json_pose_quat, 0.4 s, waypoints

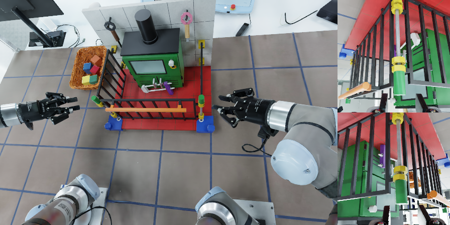R 429 -258 325, 44 75 -50, -87 50 -1, 36. L 429 291 321, 45 -75 -49, 86 50 1, 37. Camera 160 -198 895, 37 18 -91, 7 -98 -16
{"right": {"position": [0.429, -0.258, 0.325], "rotation": [0.435, -0.437, 0.748, 0.246], "gripper": 0.036}, "left": {"position": [0.429, 0.291, 0.321], "rotation": [0.440, 0.433, 0.747, -0.245], "gripper": 0.037}}

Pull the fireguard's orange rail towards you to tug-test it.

{"right": {"position": [0.427, -0.171, 0.340], "rotation": [0.231, -0.554, 0.754, 0.266]}, "left": {"position": [0.428, 0.292, 0.323], "rotation": [0.440, 0.434, 0.747, -0.244], "gripper": 0.036}}
